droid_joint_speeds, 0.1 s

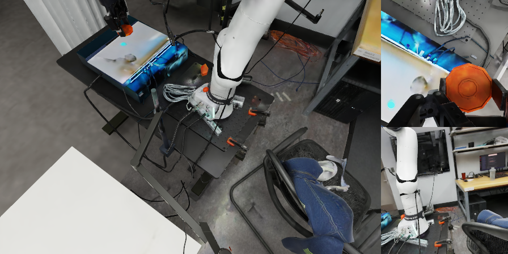R joints -149 -16 -10 -121 -3 95 -7, 399 138 409, -18 -8 -98, -49 87 2, 60. Camera -252 569 977, 28 -37 -88, -80 -60 0

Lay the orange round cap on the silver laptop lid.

[0.09, 0.24, -0.31, 0.05, -0.02, 0.19, -0.05, 0.78]
